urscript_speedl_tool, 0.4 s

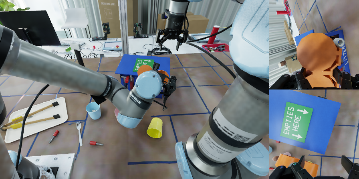R 166 324 633, -6 100 -3, 99 6 10, 84. L 83 414 538, 15 54 83, -33 82 -47, 60. Camera 651, -1 68 73, 100 2 0

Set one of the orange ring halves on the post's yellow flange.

speedl(in_tool([0.000, 0.000, 0.000, 0.00, 0.00, 0.00]), a=5) # right
rq_move(0) # right
speedl(in_tool([-0.117, -0.055, 0.005, 0.60, -0.11, 0.35]), a=5) # left
rq_move(194) # left
